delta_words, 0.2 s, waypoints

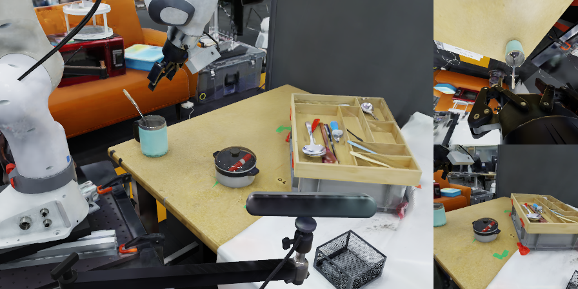R -171 465 1144, -44 86 25, -48 1 -88, 88. Camera 710, 0 51 86, 100 0 0

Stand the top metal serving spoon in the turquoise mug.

R left 5 up 4 near 7 tipaway 0 open 1
